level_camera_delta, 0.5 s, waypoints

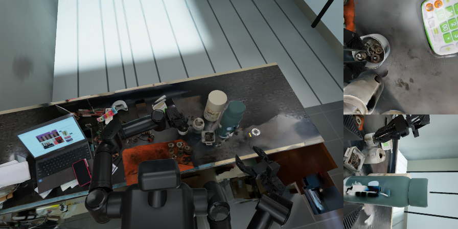R 376 1050 374, -42 24 88, 90 0 43, 103. L 84 1209 570, 29 95 9, 88 -30 36, 17. Camera 1276, 0 87 48, 100 0 0

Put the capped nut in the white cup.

L500502500500501500515
